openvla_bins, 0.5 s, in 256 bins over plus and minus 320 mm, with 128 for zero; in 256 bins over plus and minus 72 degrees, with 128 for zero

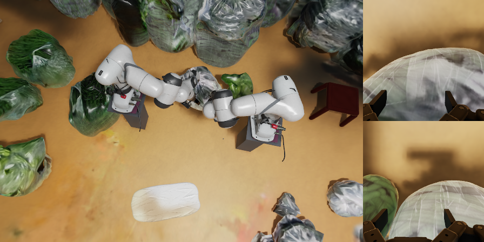R 317 -117 1890, 2 -18 98, -99 11 4, 88. L 109 -180 1879, 25 12 96, -73 -63 27, 88. Camera 1901, 2 -32 -95

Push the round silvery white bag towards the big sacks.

128 125 128 129 128 129 255 129 124 129 124 128 130 254
